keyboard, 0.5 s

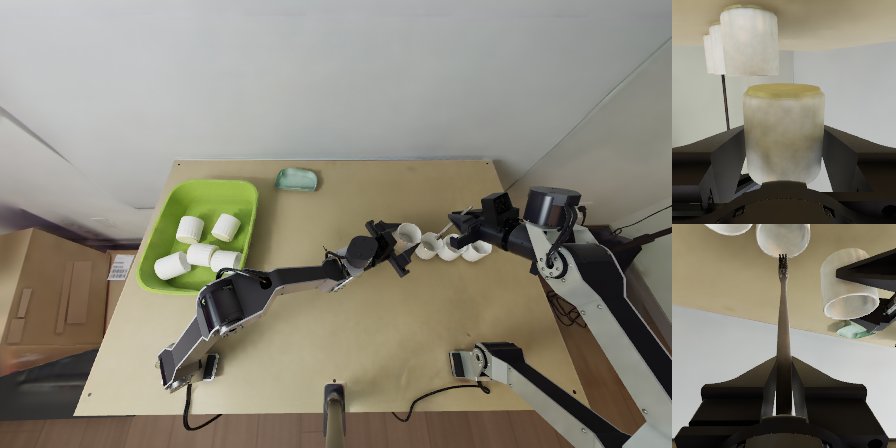R 281 487 273, -35 65 68, -89 0 -46, 10. L 204 587 268, 86 13 49, -49 -1 87, 60. Camera 702, 1 89 46, 100 -1 0

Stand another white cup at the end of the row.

R> x10 L> d10 f59 w4 i1 l1 x41
